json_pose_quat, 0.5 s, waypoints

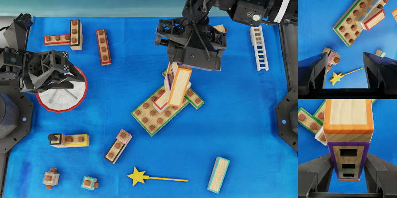R 107 -63 206, -22 20 -96, 13 98 17, 31. L 59 193 198, 15 -64 -75, 11 -74 66, 43. Camera -174 -5 791, 30 2 -95, 2 -100 -2
{"right": {"position": [0.107, -0.063, 0.206], "rotation": [0.116, -0.053, -0.987, -0.094], "gripper": 0.031}, "left": {"position": [0.059, 0.193, 0.198], "rotation": [0.349, 0.932, 0.080, 0.049], "gripper": 0.043}}

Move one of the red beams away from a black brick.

{"right": {"position": [0.061, -0.016, 0.230], "rotation": [-0.083, 0.191, -0.976, -0.064], "gripper": 0.000}, "left": {"position": [0.060, 0.193, 0.196], "rotation": [0.346, 0.934, 0.077, 0.050], "gripper": 0.044}}
